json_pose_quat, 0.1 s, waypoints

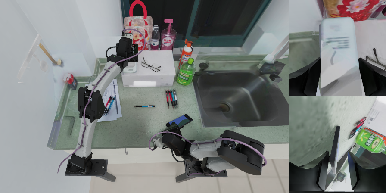R 221 -159 34, 79 19 -58, 52 29 81, 38. L 617 111 208, 88 -4 -47, -5 -100 0, 73. Camera -115 4 920, 52 1 -85, 1 -100 0
{"right": {"position": [0.221, -0.159, 0.034], "rotation": [0.313, 0.494, 0.738, 0.337], "gripper": 0.038}, "left": {"position": [0.617, 0.111, 0.208], "rotation": [0.011, 0.856, -0.022, 0.516], "gripper": 0.073}}

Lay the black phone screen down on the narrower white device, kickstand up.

{"right": {"position": [0.223, -0.162, 0.035], "rotation": [0.313, 0.500, 0.733, 0.338]}, "left": {"position": [0.623, 0.111, 0.189], "rotation": [0.002, 0.864, -0.018, 0.504], "gripper": 0.058}}
